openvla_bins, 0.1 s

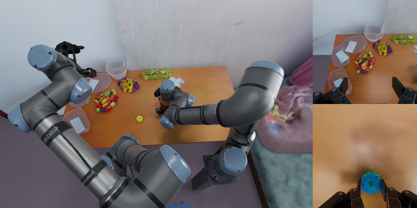R 61 64 1188, 1 51 86, 92 -35 19, 40. L -336 -126 822, -2 3 100, 100 -6 2, 87. Camera 1079, -2 -51 -86

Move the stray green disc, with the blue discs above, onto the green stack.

128 128 128 128 128 128 94 128 128 128 128 128 128 254
